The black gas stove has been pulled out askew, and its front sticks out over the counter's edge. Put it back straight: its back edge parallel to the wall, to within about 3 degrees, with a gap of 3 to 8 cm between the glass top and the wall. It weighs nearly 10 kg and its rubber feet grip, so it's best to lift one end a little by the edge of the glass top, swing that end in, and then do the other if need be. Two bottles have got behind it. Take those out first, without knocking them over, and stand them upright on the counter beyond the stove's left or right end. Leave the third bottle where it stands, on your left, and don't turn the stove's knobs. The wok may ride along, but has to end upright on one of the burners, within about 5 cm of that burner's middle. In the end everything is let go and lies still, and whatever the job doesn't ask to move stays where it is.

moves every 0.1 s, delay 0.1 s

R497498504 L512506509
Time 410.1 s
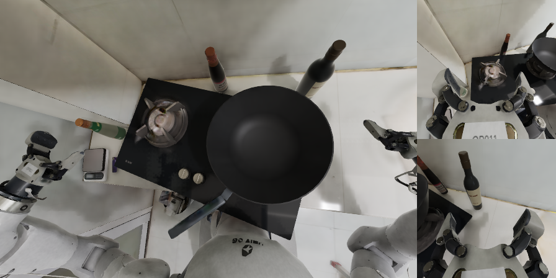C573 R589615287478527594597502522127e598665188 L394576273542525587590497457126e374627179

R493497508499500500500 L524512517499500501500
R489495512498499499490e523484499 L538521525497500501490
R487494514498499499490e530478498 L545523531497500502490e493483495
R487496516497499498487 L551527534497501502487e490476498
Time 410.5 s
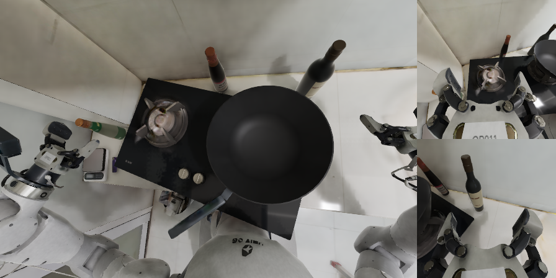C573 R585613291478529593597502522118e603661189 L406580283541525588591497458118e373624180

R485495517497499499493 L552531534496501503492
R486493517498499499490e519478510 L553532534496501503489
R485492517498499499493e521475509 L553531535496501503492
R486494517498499499489 L552531535496500503489
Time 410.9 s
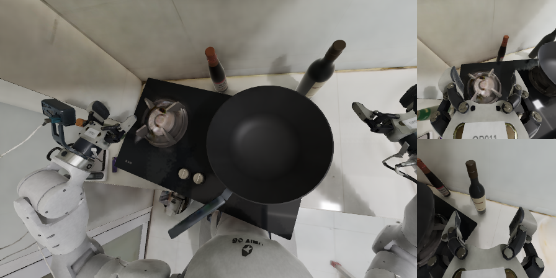C573 R578610298477533592597502524105e610652194 L429591300541529587591497458103e370601185

R485493517498499499492 L550531534496500503493
R486493517498500499489e509479517 L546533535496499504489
R485492517498499499492e510477516 L544535536495499505492
R486493516498499499489 L546535536495500505489
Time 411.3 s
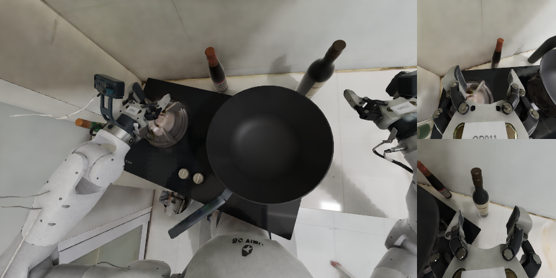C573 R573608304477535591597502524093e612646200 L446600313540532586591496459092e376573197

R486493517498499499493 L549531537497500504493
R485493516498499499489 L548528535498500503489
R486493516498499500492e501482518 L548527533498500502492
R488493514498499500492e503481513 L540522529498499501492
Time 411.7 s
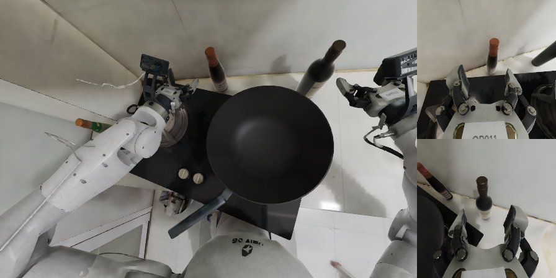C573 R567606310475538589597502526080e612641208 L465611328538537585591498460080e392559218

R493495511 L533518524
R495497506 L517509514
R497499502 L505503505
L499499502
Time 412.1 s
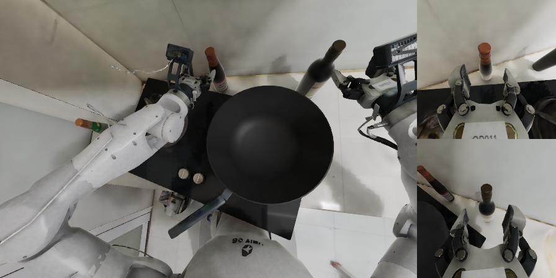C573 R565604312476539589597501526077e612637211 L473616334538538584592498460076e401560228

hold
hold
R498503509 L503503509
R497507517 L506506517
R494510523 L510510523
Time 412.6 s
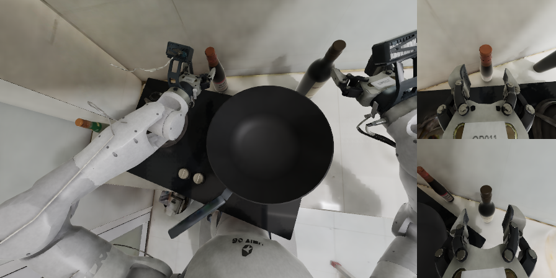C573 R564606317476539589597502525077e610637213 L475617339538538584592498460076e405562231

R494511526e493496511 L511511526
R493511527499500500488e493496512 L512512527499500501488
R494512526499500500488 L511512526499500501488
R494509520500500500489 L509510521500500500488
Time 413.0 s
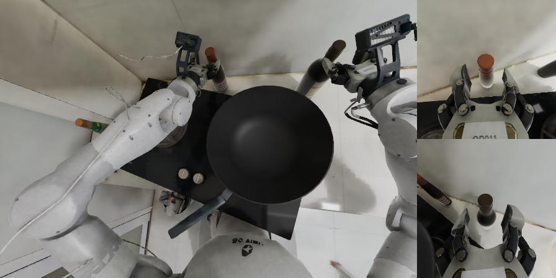C573 R561610326476540589597502525066e607636217 L479621348538539584592498460066e411565237

R497507515500500500495 L506509515500500500494
R498503509500500500460 L504505508500500500460
R499501504500500500460 L502502504500500500460
R499500501500500500460 L501501501500500500460
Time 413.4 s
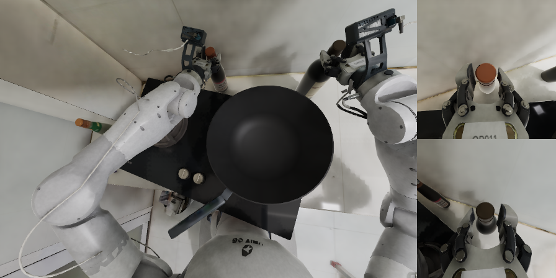C573 R560612330476540589597502525033e605636219 L480623352538538584592498460038e415568240

R500500501500500500468 L500501500500500500463
R500496501500500500468 L500497500500500500463
R500492500501500500468 L500493500500500500463
R499487500 L501489500
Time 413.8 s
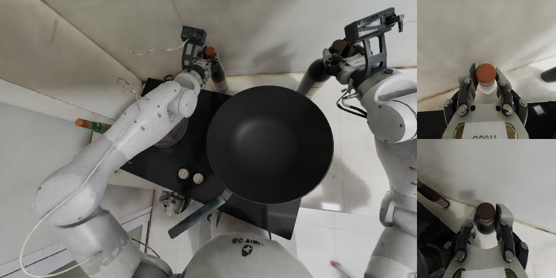C573 R561612330476541588597502525033e605636220 L480623352538539584592498460038e415567240

R499483500 L501484501
R500479500 L501481502
R501477501 L501479502
R501480501503500500490 L501482502
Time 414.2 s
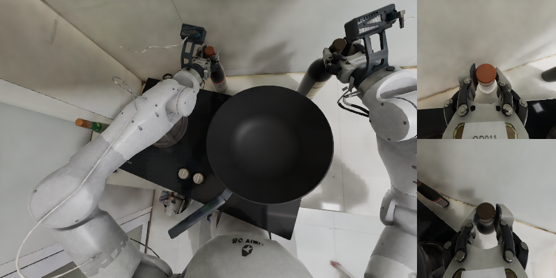C573 R560609330476542588597502525033e604634221 L480620352537540584592498460038e415566240

R500485500 L501487502
R500488500503500501490 L502490502
R500488500503500501490 L502490502
R500488500503500501490 L502490502
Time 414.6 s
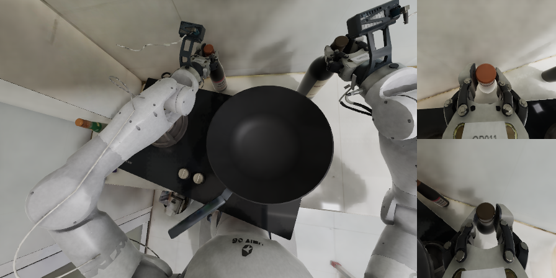C573 R560609330476543587597502525033e604634222 L480620352537540584592498460038e415566239

R501488500503500501490 L502490502
R501489500503500500490 L501492502
R500492500 L500495501
R500496500 L500497501
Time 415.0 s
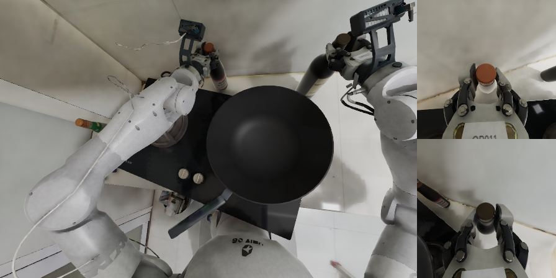C573 R560606330476540588597502525033e604633222 L480618352538539584592498460038e415565239

L500498501
hold
hold
hold
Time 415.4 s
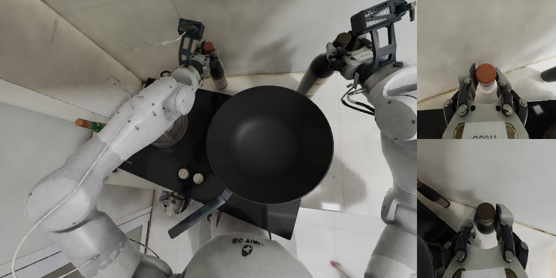C573 R561606330476540588597501526033e605633221 L480617352538539584592498460038e414564238

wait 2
R511500498 L500485499
R521500497 L499470499
R535502496 L498452498
R542505496 L496444498
R547505495 L488439494501499499490
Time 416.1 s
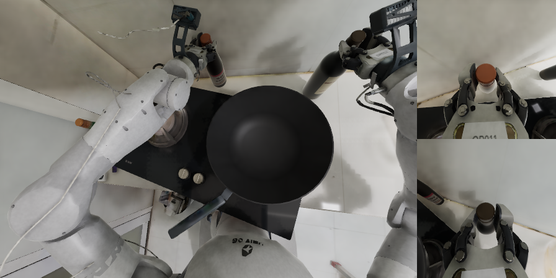C573 R571605329475539589596501527033e609633218 L480602351538540584591498459038e413559234

R548505495 L481438490501498499490
R548505495 L470444483500496500490
R546506495 L465449477500496500490
R538509495 L457460472500495500490
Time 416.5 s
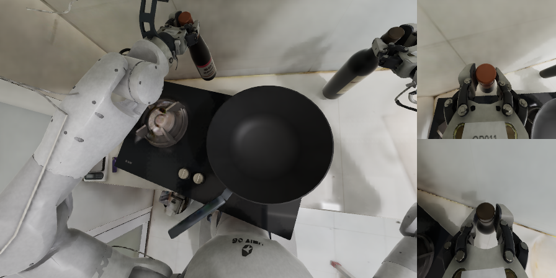C573 R589606327476539589596500526033e614632212 L470579345535539585593498463038e406553224

R531512496 L450470468501495500490
R518515498 L446485463500494500490
R510516499 L443494460499494500490
R504513499 L443499458499494500490
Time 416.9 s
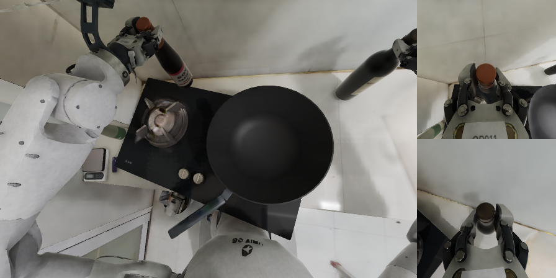C573 R597610327476539589597501525033e616633208 L445570328526539589596499472038e389555206

R503510499 L442499457499494499490
R502506499499500501531 L443499457500494499490
R501503499499500501531 L443499458500494499490
R501503499499500500526 L443501459500495499490
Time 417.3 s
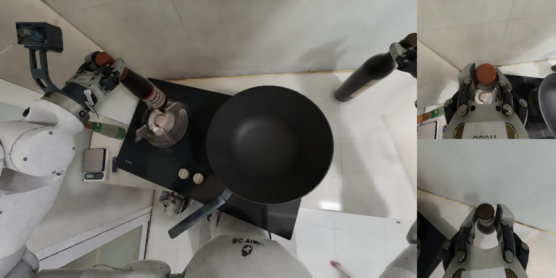C573 R597608327476537590597501525055e617633207 L424570313518539590598499481038e376569193

R500514500497500500508 L443501461500495499490
R500516500496500500500 L443502464500495498490
R500517499496500500500 L444501466501495498490
R500511500 L442501467501495498490
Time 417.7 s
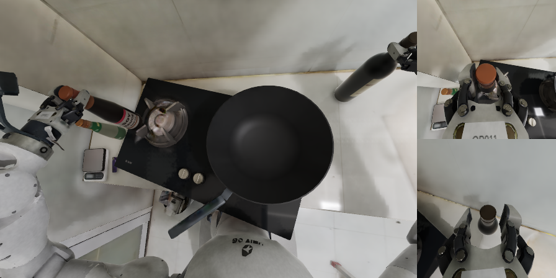C573 R597610327476538589597501525063e617633207 L398572297510540591599499490038e369596187

R501507500 L442500467501495498490
R500504500 L440505471501495499490
R500503500 L441510475501495499490e504527486
L445520482500494499490e504522480
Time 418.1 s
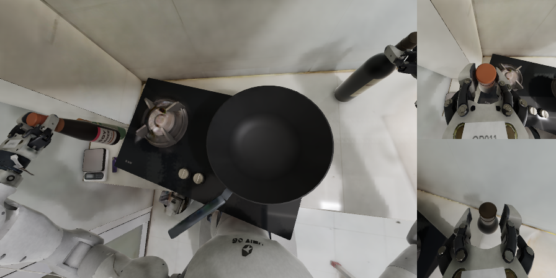C573 R597611327476539589597502525063e617633207 L374573285504538592600498496038e371616187

L446527487500493500490
L455536493499494499490
L462541497499495499490e507520479
L475545499e507519474
